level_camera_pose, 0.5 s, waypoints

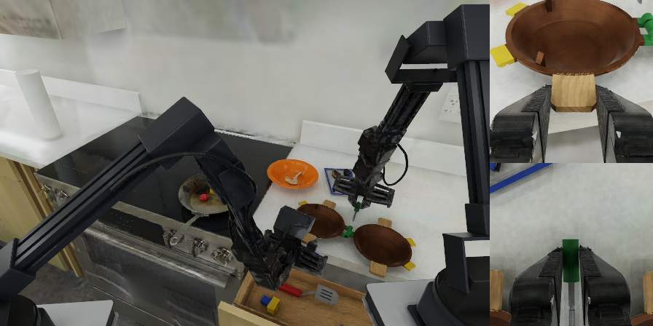R 326 555 633, 25 85 46, 88 0 -48, 13. L 156 559 509, 51 36 78, 83 0 -55, 34. Camera 596, 0 54 84, 100 0 0
R581639408525585546588500452013 L539640377551536578583500445034

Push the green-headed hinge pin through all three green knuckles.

R581639408525585546588500452000 L540642374544537582588500452000
